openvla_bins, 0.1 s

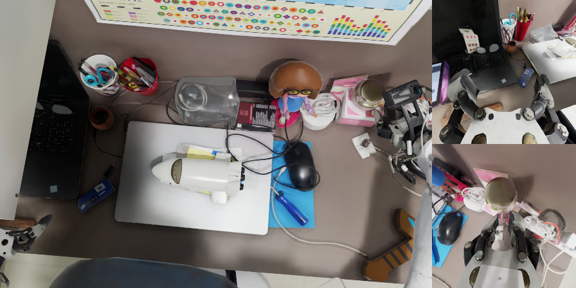R 378 -75 960, -29 -53 79, 92 -38 9, 22. L -404 122 875, 32 -82 47, 94 33 -6, 120. Camera 1029, 0 -24 -97

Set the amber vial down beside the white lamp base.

128 128 129 127 128 128 17 128 128 128 128 128 128 255
